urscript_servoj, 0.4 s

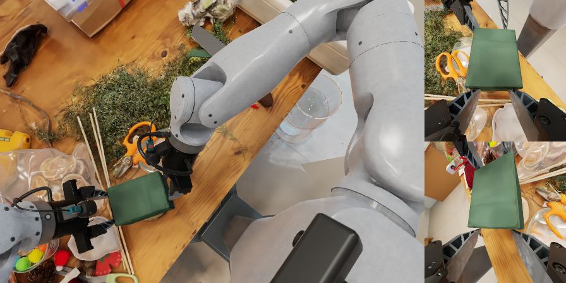R joints -14 -35 -9 -125 107 43 -10, 257 20 121, -7 62 -78, 76 -47 -44, 54. L joints -26 -41 50 -101 -44 -8 -57, 327 136 122, -25 -43 -87, -86 51 0, 49. Camera 151 -3 765, 14 -19 -97, -78 -62 1
servoj([-0.2442, -0.6083, -0.1626, -2.1873, 1.8621, 0.7473, -0.1681]) # right
rq_move(90) # right
servoj([-0.4465, -0.7211, 0.8689, -1.7673, -0.7618, -0.1346, -1.0023]) # left
rq_move(103) # left

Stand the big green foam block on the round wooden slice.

servoj([-0.2296, -0.6190, -0.1987, -2.1740, 1.8342, 0.7171, -0.1511]) # right
rq_move(91) # right
servoj([-0.4235, -0.7281, 0.8739, -1.7592, -0.7534, -0.1432, -0.9854]) # left
